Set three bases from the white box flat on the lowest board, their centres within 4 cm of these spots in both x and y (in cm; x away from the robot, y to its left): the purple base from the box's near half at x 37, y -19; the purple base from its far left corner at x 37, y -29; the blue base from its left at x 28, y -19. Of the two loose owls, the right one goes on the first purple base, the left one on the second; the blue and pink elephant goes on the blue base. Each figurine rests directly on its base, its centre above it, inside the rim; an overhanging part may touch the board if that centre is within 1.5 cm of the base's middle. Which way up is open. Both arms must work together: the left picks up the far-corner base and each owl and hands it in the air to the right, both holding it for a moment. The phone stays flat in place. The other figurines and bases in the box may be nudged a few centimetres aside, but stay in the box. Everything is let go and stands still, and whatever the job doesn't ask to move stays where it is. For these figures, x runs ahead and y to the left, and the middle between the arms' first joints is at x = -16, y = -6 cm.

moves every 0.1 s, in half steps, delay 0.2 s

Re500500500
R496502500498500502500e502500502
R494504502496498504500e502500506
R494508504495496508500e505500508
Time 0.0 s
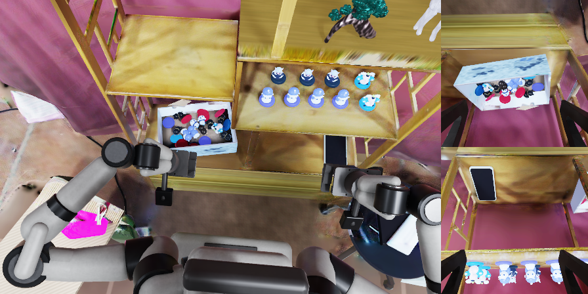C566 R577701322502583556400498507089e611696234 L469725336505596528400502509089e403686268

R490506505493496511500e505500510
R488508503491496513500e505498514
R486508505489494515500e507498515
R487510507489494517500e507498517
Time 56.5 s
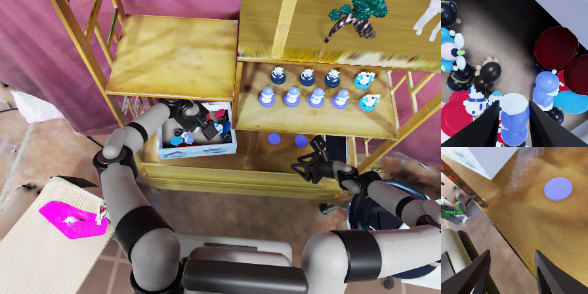C566 R563764352426556536561535571042e609670276 L479769389507600502424507435028e440679318

R485482459497486516500 L507448487513524487500
R480480454496484518500 L510454473515526485500
R480482456495484516500 L503472464513522489500
R479480462495482516500 L512478453511524489500
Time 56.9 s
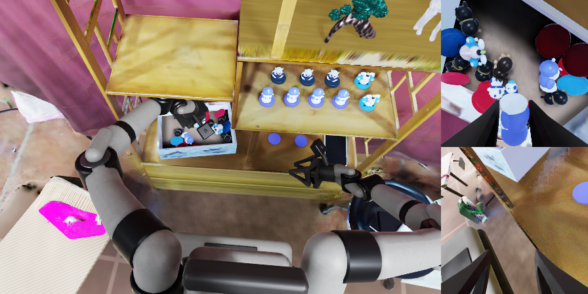C566 R559761345417549527550542576042e609669274 L481760387517598509417519447028e433673313

R477480466496482518500 L520480446511526487500
R478480472496484518500 L521482442511528485500
R476480476498484518500 L521482438511528485500
R476476482498484518500 L523480436513528485500
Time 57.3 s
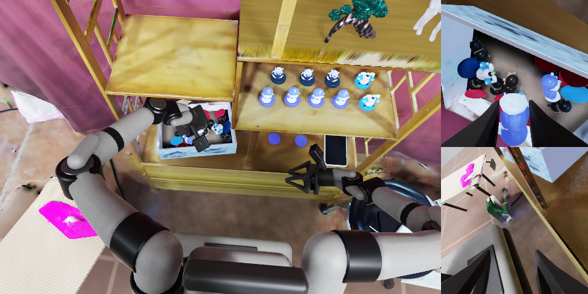C566 R554757337409539513533551579042e610669273 L486756377529595513412531465028e427669308

R473476484498484518500 L525478434513530485500
R483486493499490512500 L513486459507520491500
R485488491499490510500 L513486459507518491500
R481482488497486514500 L523482444511526487500
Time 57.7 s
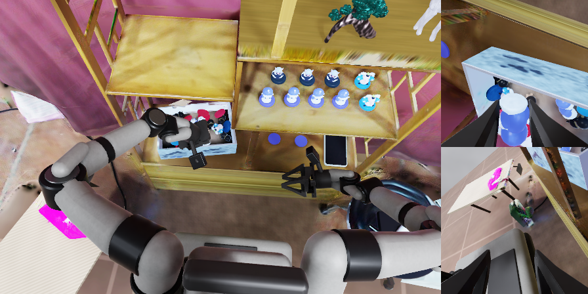C566 R549753333404528502518556581042e609670274 L491753365540591513410542485028e422666302

R483484493499490512500 L518488450507520489500
R483486491499490512500 L516488454507518489500
R481484484497486514500 L521484444511526487500
R485486491499490510500 L520488452507520489500
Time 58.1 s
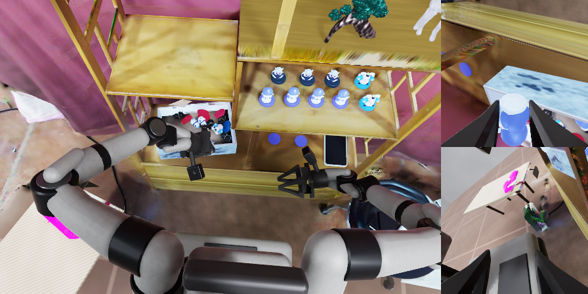C566 R546750330402520493506559580042e609672275 L494750357549586513413549501028e419664299

R483486493499492510500 L518490454509518489500
R481482488497488514500 L523488442513522487500
R481484490497490512500 L522490448507518489500
R483486491497490512500 L520488454509516489500e484504479
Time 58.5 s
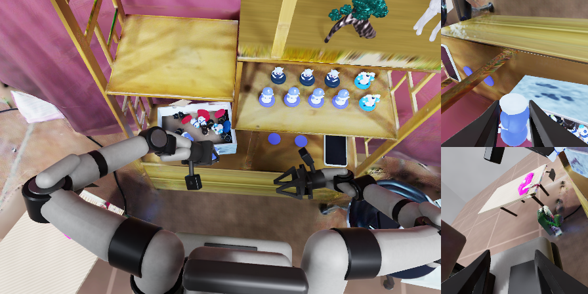C566 R542747326402511484494561579042e609673277 L499748346558580511419556520028e417663295

R483484487497488514500 L526486446515520487500e482504475
R483488489497490512500 L525492442509518487500
R483488489497490510500 L522492446509516489500
R483484487497488512500 L525488444515520487500
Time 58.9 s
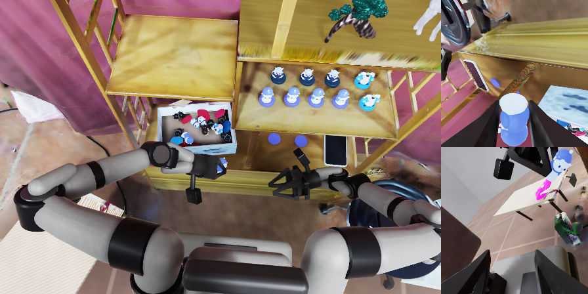C566 R538744323403502475482561577042e608676278 L504746336566575508428560535028e414663291

R483484491497488512500 L527488443511518487500
R481486490497488512500 L525490444509518487500
R481486488497488512500 L527486442513520487500
R483488489497490512500 L527488443511518487500
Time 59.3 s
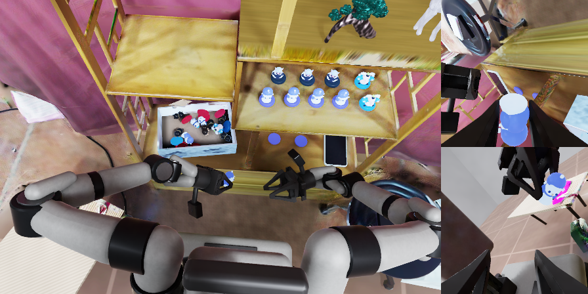C566 R535741320406494467470561573042e607678280 L509744326572569506438561550028e413663289

R483490491499494508500 L522490454509514489500
R483492493499496506500 L517492462507512491500
R485492493 L517490464505510492500
R483492491498496504500 L514490473505508494500
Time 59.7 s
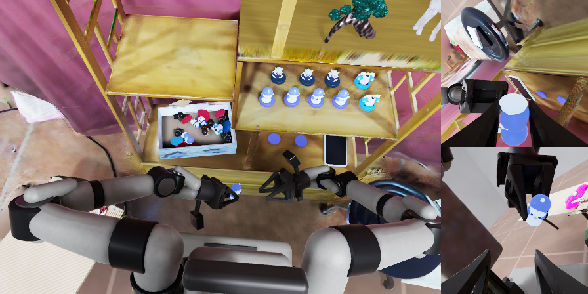C566 R532740318408488462463560571042e606680282 L513742316577563502449561561028e412663287

R488494495 L512492475503508494500
R492496495498498502500 L508494481503506494500
R492498495e503510494 L509494485502504496500
R490498495e503510494 L509494485502504496500
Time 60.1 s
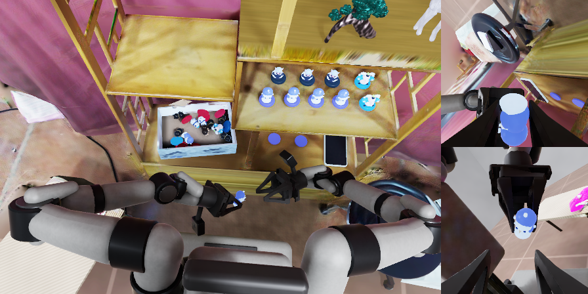C566 R530738318409486460460560570042e606680282 L515741312580561500455560566028e412664287

R494500495 L509494485e506490503
R500504496 L509494483502504496500e506488503
R498502496 L509490491504504496500
R496500498 L506494501
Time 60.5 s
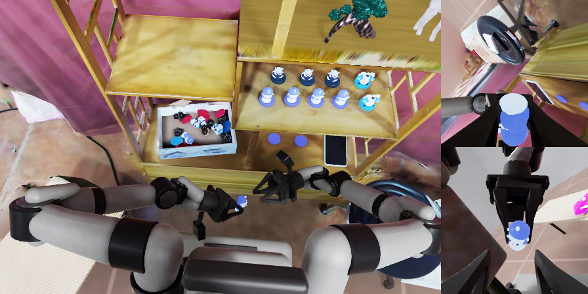C566 R527737317410484459459559569042e606681282 L516741308581559497458562566028e412664287

L502498498
R502504498 L502498498
R502504498 L502498498
R502504498 L502498498
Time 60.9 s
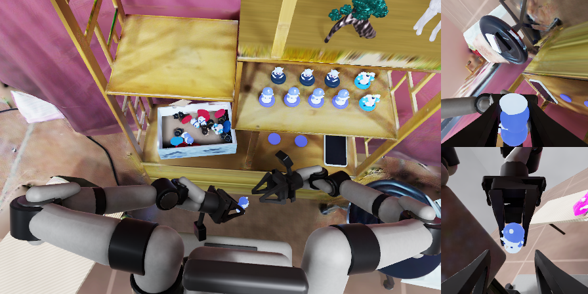C566 R527737317410484460459559569042e606681282 L517741308581558498458561568028e413663287

L502498498
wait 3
R490500495
R481498492
R473496486
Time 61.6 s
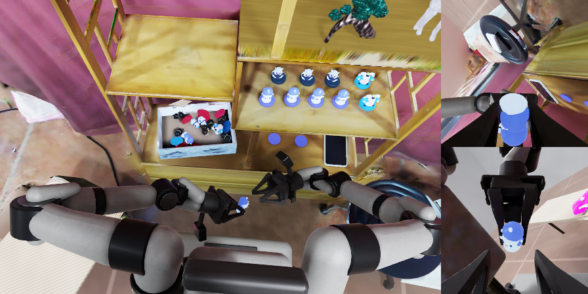C566 R526738316409485460460560569042e607681281 L517741308581558498459561568028e413663287

R473496488
R479496492
R484496495
R484496495
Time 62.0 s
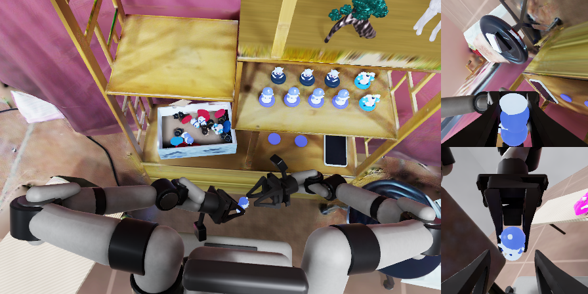C566 R522737314409485461460561569042e607681281 L517741308581558498459561568028e413663287

R483496493
R484496495
R486496497
R486494497
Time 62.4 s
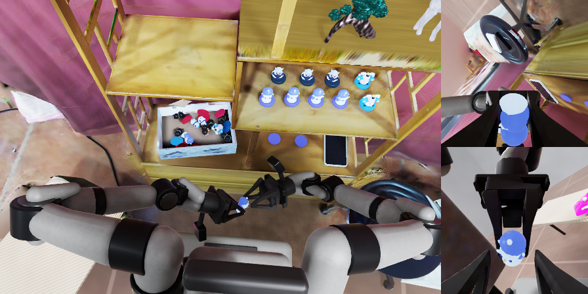C566 R520737312409485461460561569042e607681281 L517741308581558498459561568028e413663287

R486494497
R486494495
R490496499500498502495
R494498501500498502495
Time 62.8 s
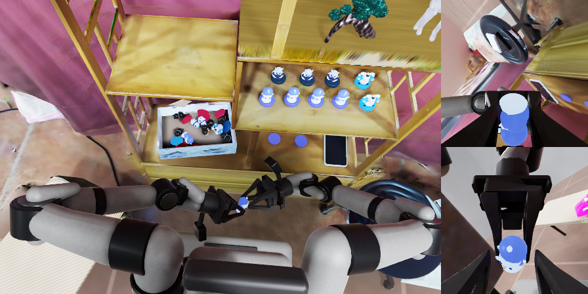C566 R518737312409485461460561569042e606681281 L517741308581558498459561568028e413663287

R496498502500498502492
R496498500502498502492
R496496500502498502492
R498498502500500502492
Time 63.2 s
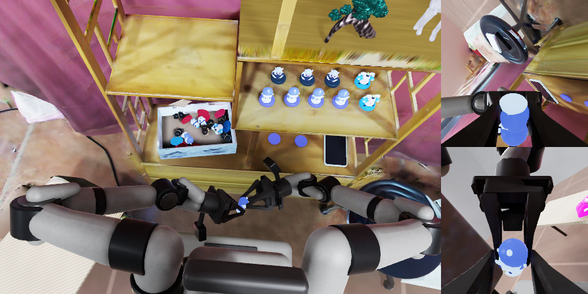C566 R517737311410484460459561569030e606682281 L517741308581558498458561568028e413663287

R498498502500500502492
R498498500500500502495
R498498500500498500495
R498498500500498500506
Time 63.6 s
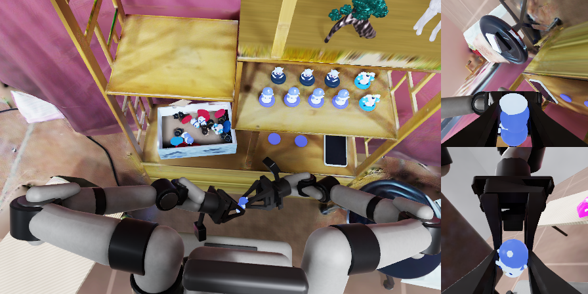C566 R517737311410484460459560568029e606682282 L517741308581558498458561568028e413663287

hold
hold
hold
L500498500500500500516
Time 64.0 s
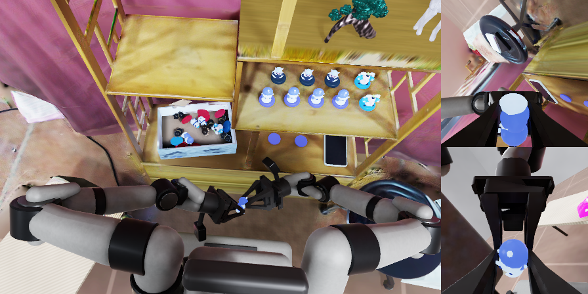C566 R517737311410484460459560568029e606682282 L517741308581558498458561568028e413663287

L502498500500502500516
L502500500500500500511
hold
hold
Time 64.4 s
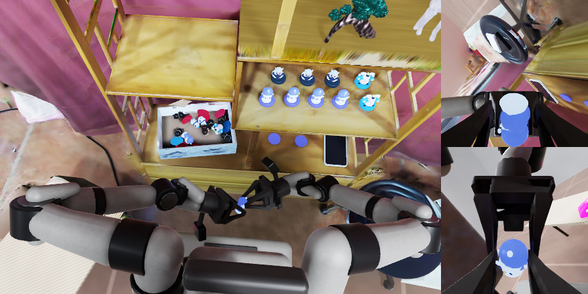C566 R517736311410484459458560568029e606682282 L517741308581558498459561568043e413663287

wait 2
R508502505 L492494501
R517502507 L484490501
R532508517502504498500 L471486512496496504500
R544512524504506498500 L460488523493492507500
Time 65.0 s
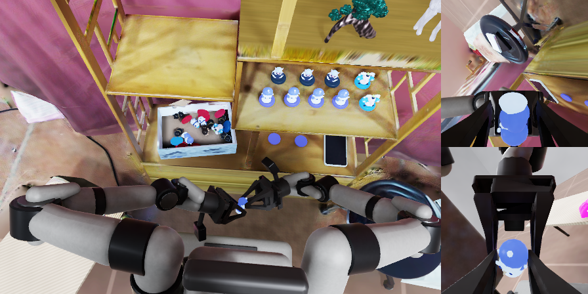C566 R517736311411483458457560567029e606682282 L516740309582558498459561568043e412662286

R549518530505512492500 L460498546489484511495
R545520532507518487500 L461512560485476515495
R530514522505514492500 L472516545491482513492
R530516526507518489500 L475516540489484513492
